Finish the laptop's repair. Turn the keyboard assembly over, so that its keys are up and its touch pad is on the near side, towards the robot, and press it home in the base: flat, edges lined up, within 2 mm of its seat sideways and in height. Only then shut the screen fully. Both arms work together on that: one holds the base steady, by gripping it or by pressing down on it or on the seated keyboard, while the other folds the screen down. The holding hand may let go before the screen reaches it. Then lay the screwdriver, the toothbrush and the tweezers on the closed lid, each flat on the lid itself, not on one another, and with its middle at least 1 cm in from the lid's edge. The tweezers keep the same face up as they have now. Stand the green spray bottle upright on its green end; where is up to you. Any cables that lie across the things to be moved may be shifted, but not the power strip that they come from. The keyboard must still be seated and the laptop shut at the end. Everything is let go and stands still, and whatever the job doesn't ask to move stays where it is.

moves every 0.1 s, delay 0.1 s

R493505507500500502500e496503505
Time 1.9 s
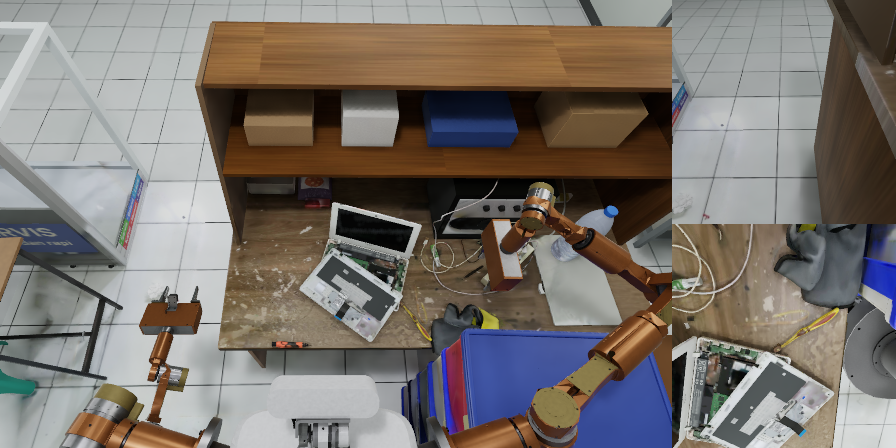C561 R607751352500600501498501400084e682699322 L385807362498536593600502501084e385796211

R475519524499499505500e486512517 L504500502
R458535543498497508500e473520529 L504500502
R451546550498497508500e466524534 L503499501
R456547545500497505500e467523530 L503500501
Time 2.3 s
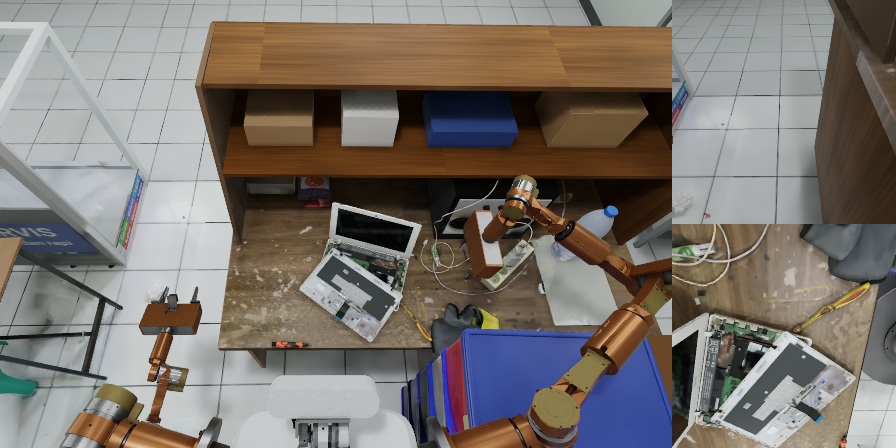C561 R596760365492600500500501400084e677703328 L385808362498536593600502501084e385796211

R471533528500498503500e476516520 L503500501
R487514509e490507508
R496504500
R498501498
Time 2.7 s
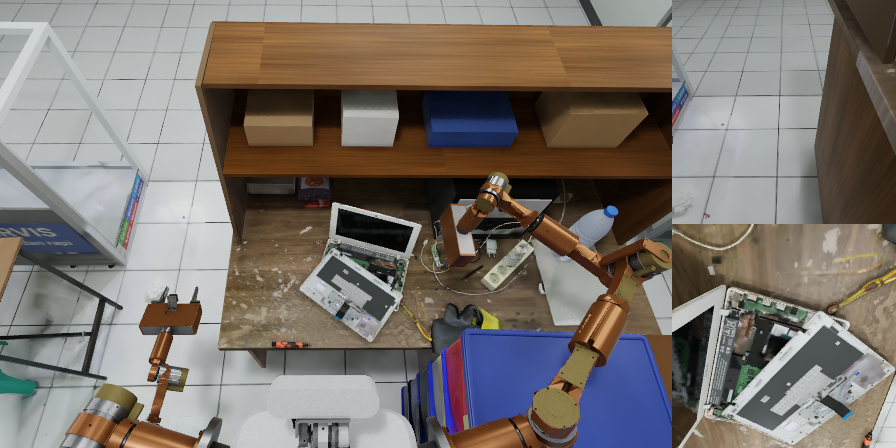C561 R586771375488599501502501400084e668709335 L385808362498536593600502501084e385796211

R499501498
R499501498
hold
L506500502500501501500e500501502
L524500508500506503500e499504510
L547498514500512506500e497508520
L569496518500516509500e497511530
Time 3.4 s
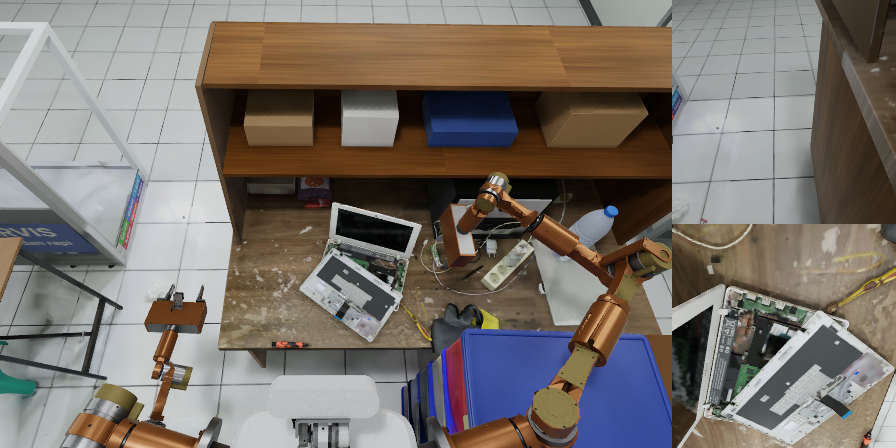C561 R586771375488599501502501400084e668708335 L392807364503536593600505495084e385798214

L586494519501520513500e497513539
L599491515503525517500e497514546
L607490507505528521500e497512551
L610490498507529524500e499511556
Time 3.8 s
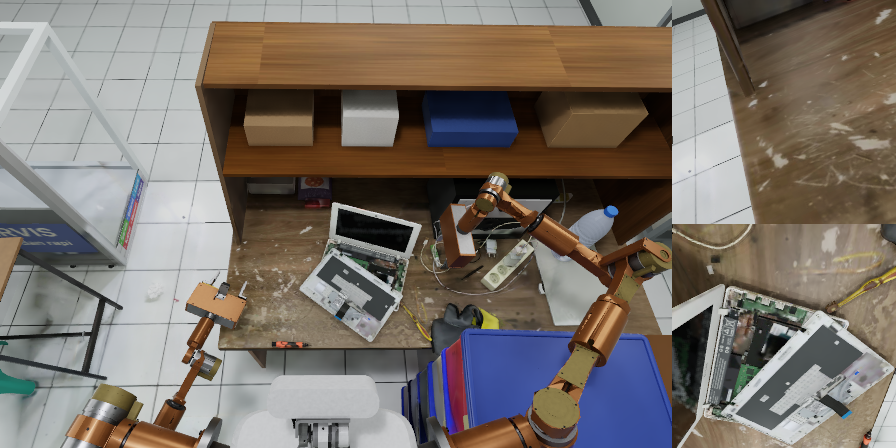C561 R586771375488599500502501400084e668708335 L430805371525538589589527464084e383803230

L607492489509529527500e500508559
L599494480512529529500e501505560
L587498474514528531500e502501558
L574504471515526531500e503498556
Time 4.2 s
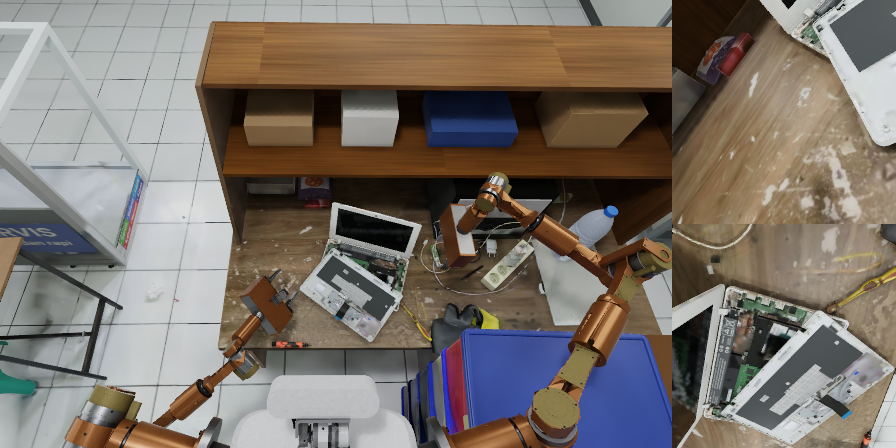C561 R586771375488599500502501400084e668708335 L474803365545541579548564440084e383805254

L560508470516524530500e503495552
L546511472516521528500e503494546
L534512477515518525500e503493540
L523511482513514521500e503493532
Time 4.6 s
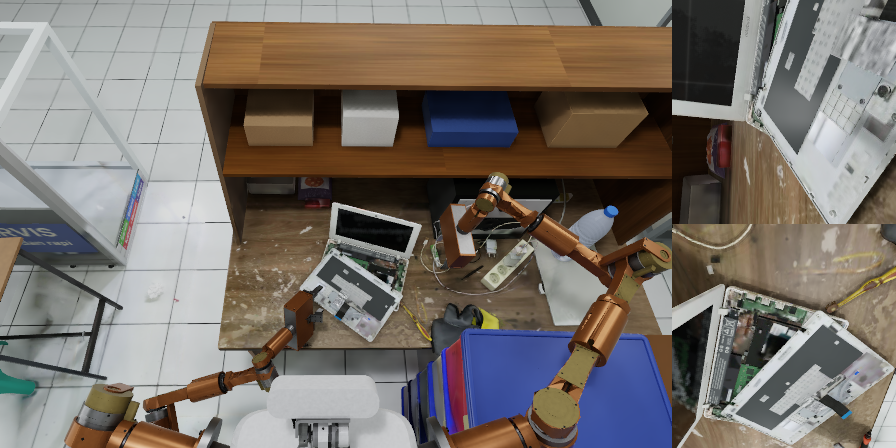C561 R586771375488599500502501400084e668708335 L498807352553546572495586449084e385804274

L514509488510510515500e502494523
L507506493505506508500e501497513
L502502498502502503500e500499505
hold
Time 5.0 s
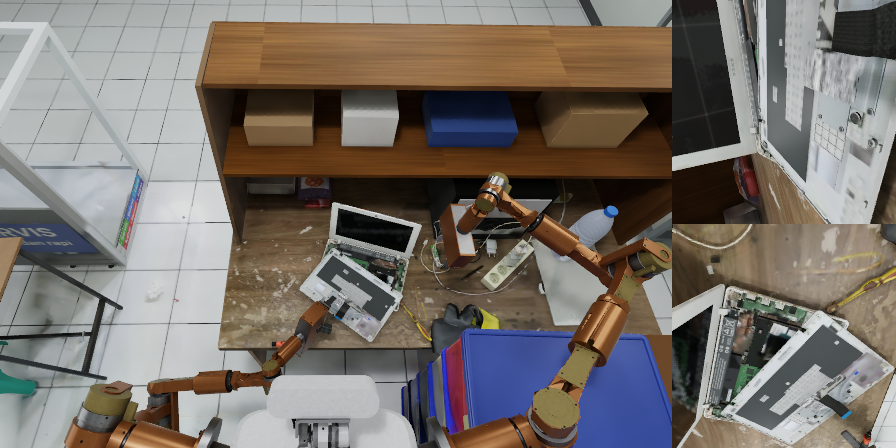C561 R586771375488599500502501400084e668708335 L503810348553547571473588462084e385802283

hold
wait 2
L500506501
L500512502
L500514502
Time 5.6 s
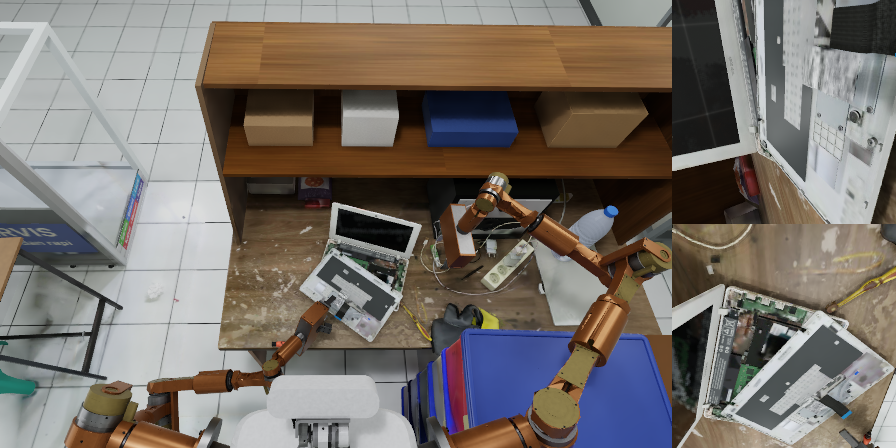C561 R586771375488599500502501400084e668708335 L503811348553547571472588462084e385802283

L500510501
L501510502
L502512503
L501513504501501500500
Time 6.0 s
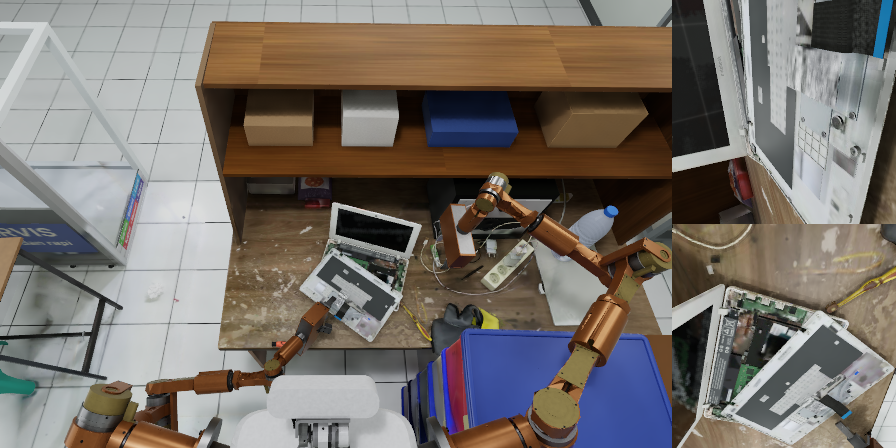C561 R586771375488599500502501400084e668708335 L504816349553547571472588462084e384802282

L503510507502501499500
L506508510503500498500
L505505507
L506502507502500498500
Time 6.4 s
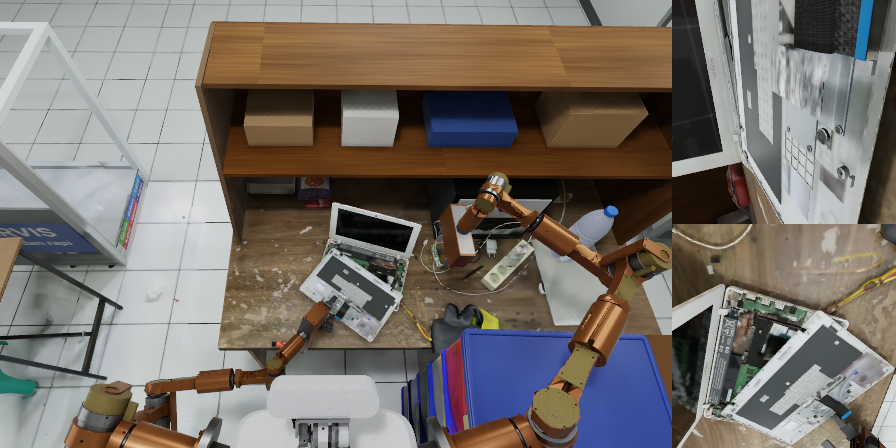C561 R586771375488599500502501400084e668708335 L505821352554544572473590465084e384802282

L508500510503500498500
L504497506502500499483
L500493502500500500483
L500492500500500500477
